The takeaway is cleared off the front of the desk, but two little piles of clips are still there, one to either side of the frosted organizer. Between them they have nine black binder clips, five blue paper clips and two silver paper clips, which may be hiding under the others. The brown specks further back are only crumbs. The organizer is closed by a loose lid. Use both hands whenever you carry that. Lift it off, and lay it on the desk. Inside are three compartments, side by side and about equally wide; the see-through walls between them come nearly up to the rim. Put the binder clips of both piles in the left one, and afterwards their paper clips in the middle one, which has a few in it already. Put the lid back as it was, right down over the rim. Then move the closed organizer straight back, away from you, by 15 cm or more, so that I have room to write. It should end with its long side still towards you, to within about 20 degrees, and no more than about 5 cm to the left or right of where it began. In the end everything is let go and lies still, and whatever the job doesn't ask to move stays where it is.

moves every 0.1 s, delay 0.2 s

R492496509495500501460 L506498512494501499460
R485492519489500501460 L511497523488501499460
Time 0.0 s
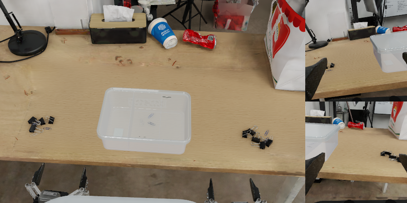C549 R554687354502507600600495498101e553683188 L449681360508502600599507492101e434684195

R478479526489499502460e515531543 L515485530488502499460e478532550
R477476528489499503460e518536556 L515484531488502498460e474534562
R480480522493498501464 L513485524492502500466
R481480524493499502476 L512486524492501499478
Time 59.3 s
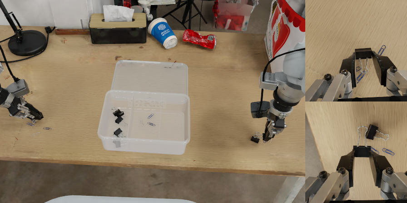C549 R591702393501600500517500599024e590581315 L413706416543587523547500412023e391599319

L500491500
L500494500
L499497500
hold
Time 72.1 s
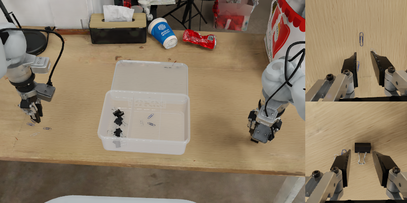C549 R587711398508598516412500547034e611607308 L415703409500600500493500400020e408592327

R499504500500500500465
R498501500500500500465
R499500500500500500476
R499500500500500500477
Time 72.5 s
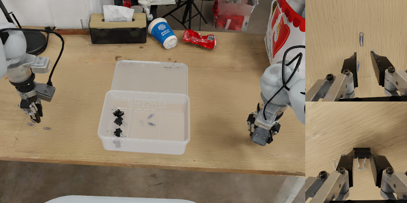C549 R587714398508598516412500547024e611609309 L415703409500600500493500400020e408592327

R498500500500500500477
R498493500
R499485500
R498472501
R499463502
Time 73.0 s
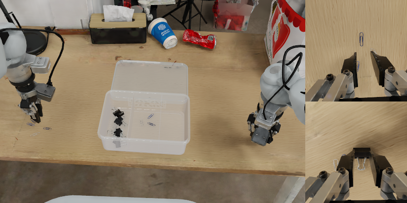C549 R587713398509598516412501547024e611608308 L415703409500600500493500400020e408592327

R498474503
R499489503
hold
hold
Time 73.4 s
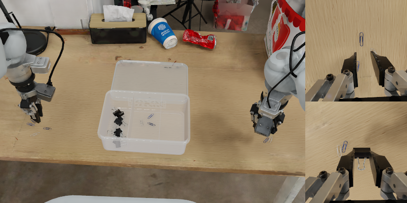C549 R587703398509598516412500547024e612604307 L415703409500600500493500400020e408592327

hold
R485494500501500501490
R471489502503499502490
R467487504503498502490
R467487504503498501490
R466487504503498501490
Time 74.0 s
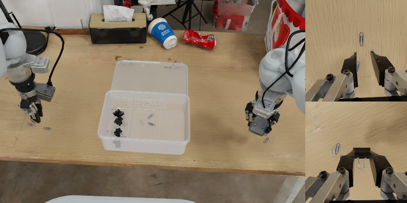C549 R581701399507598518412498547024e611603308 L415703409500600500493500400020e408592327

R463487503503498502490
R464486503504498502490
R464486503504498501490
R464486503503498501490
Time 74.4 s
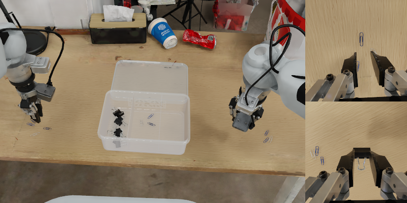C549 R568696400505597522411495545024e608601310 L415703409500600500493500400020e408592327

R464486503503498502490
R464486504504498502490
R465487503504498502490
R463489503503498502490
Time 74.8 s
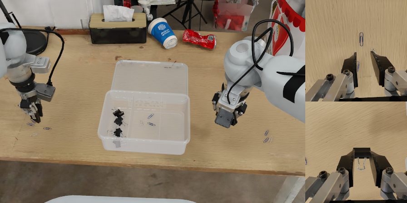C549 R555692402503596526410491544024e604599313 L415703409500600500493500400020e408592327

R462490503503498501490
R463491503504498501490
R463494503504499502490
R463496503503499502490
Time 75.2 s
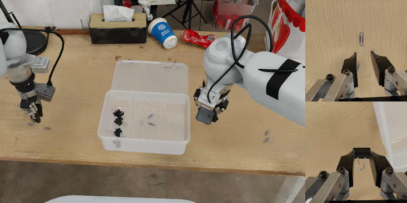C549 R541688404501595531410488541024e599597316 L415703409500600500493500400020e408592327

R463498502503498501490
R463499503503498501490
R462499504503498502490
R464499504503498502490
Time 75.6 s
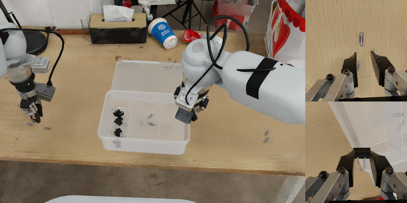C549 R527686405499594535409484539024e593597320 L415703409500600500493500400020e408592327

R465499504503499501490
R463499503504499501490e480509511
R463499503504499502490e482510510
R464500502503499502490
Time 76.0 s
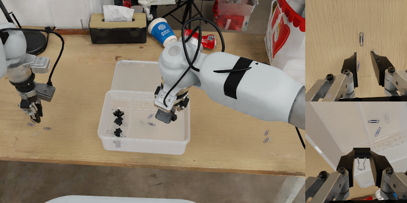C549 R513686407497592540409481537024e585598324 L415703409500600500493500400020e408592327

R462499504503499502490
R463499503503498502490
R465499503503498502490
R464499504503499501490
